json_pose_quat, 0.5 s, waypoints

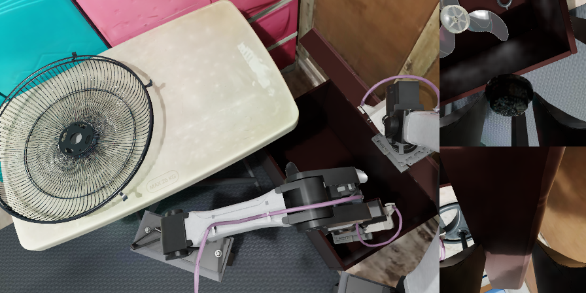R 346 -241 659, 26 -31 -92, 66 -63 40, 48. L 181 -132 426, 13 -31 -94, -92 -39 0, 51. Camera -1 2 1473, 30 26 -92, 30 -94 -17
{"right": {"position": [0.346, -0.241, 0.659], "rotation": [0.195, 0.901, 0.382, 0.059], "gripper": 0.048}, "left": {"position": [0.181, -0.132, 0.426], "rotation": [0.096, 0.823, -0.542, 0.141], "gripper": 0.051}}

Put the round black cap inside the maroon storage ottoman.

{"right": {"position": [0.345, -0.241, 0.659], "rotation": [0.196, 0.902, 0.381, 0.058], "gripper": 0.042}, "left": {"position": [0.182, -0.164, 0.346], "rotation": [0.133, 0.813, -0.529, 0.204], "gripper": 0.009}}
